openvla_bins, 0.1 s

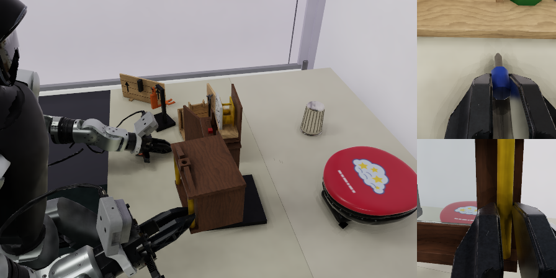R -31 107 524, 86 -47 19, 45 56 -70, 8. L -108 24 1035, 86 15 49, 32 58 -75, 9. Camera 679, -1 -78 -63

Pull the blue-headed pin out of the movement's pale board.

128 128 128 128 128 128 0 128 128 128 128 128 128 74
